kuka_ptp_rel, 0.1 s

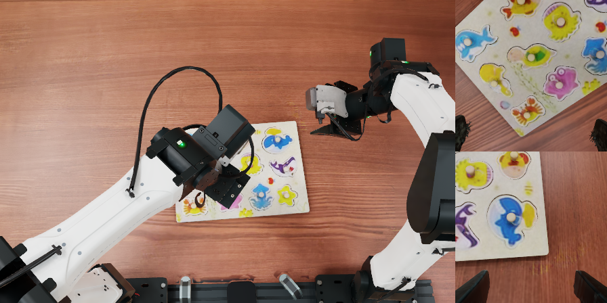R joints -4 108 73 -51 -39 -94, 356 -169 98, 10 63 -77, 99 -1 12, 60. L joints -46 84 67 -60 -6 -7, 224 53 156, 23 -8 -97, -59 -80 -8, 92. Camera 12 19 880, 33 0 -94, -2 -100 -1

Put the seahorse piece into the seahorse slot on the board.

R: PTP_REL {A1 0.50, A2 -1.93, A3 -0.48, A4 -0.20, A5 2.84, A6 1.08}
R: GRIP(60.3)
L: PTP_REL {A1 -1.50, A2 -0.54, A3 0.04, A4 0.33, A5 -1.04, A6 -3.01}
L: GRIP(92.4)
